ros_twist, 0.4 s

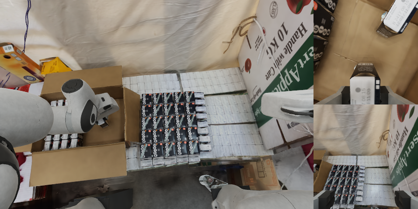R 237 -271 560, 55 0 -83, 0 -100 0, 78. L 395 249 87, -9 -4 -99, 41 -91 0, 32. Camera 111 12 859, 40 -3 -91, -9 -100 0

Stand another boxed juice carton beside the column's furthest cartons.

right_twist: {linear: {x: 0.000, y: 0.000, z: 0.000}, angular: {x: 0.00, y: 0.00, z: 0.00}}
right_gripper: {position: 0.078}
left_twist: {linear: {x: 0.001, y: -0.031, z: 0.143}, angular: {x: 0.00, y: -0.01, z: 0.11}}
left_gripper: {position: 0.028}
